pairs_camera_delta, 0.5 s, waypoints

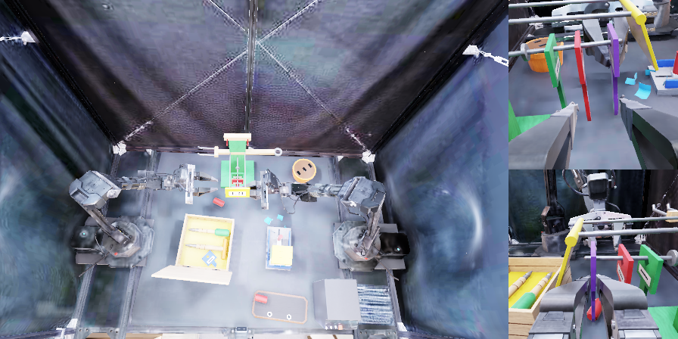R -52 84 1147, -100 3 2, -1 -89 46, 4. L -155 60 1144, 99 4 13, 2 91 -42, 29. Camera 1229, 5 -42 -91

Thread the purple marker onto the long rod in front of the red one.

R: position x=-1 y=-6 z=+7 rotation rx=-0.9 ry=+0.8 rz=+2.7 grip=+13 | L: position x=-35 y=+8 z=+5 rotation rx=-27.2 ry=-21.3 rz=-20.7 grip=+5
